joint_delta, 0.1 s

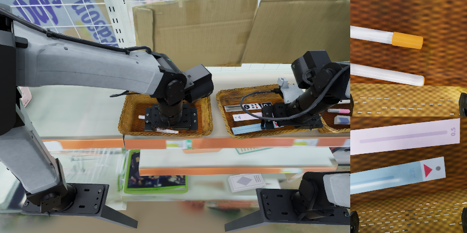R joints 4 70 38 -46 0 1, 215 -296 58, 20 1 -98, 5 -100 0, 98. L joints -58 105 71 -51 -10 -60, 205 32 56, 19 2 -98, 4 -100 -1, 98. Camera -88 1 533, 57 4 -82, 3 -100 -2

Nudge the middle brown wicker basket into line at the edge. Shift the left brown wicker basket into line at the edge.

R610525517508514591501 L546552566497505553500
